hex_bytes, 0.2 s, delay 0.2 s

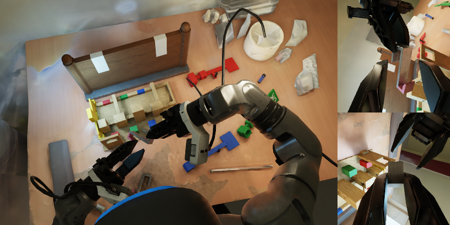R -33 522 140, -78 57 -24, -52 -82 -25, 16. L -68 530 112, 73 0 69, 29 91 -31, 35. Camera 687, 0 94 34, 100 0 0

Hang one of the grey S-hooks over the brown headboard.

7F97F18497A380690CFFF76C84176F91373E7E391F
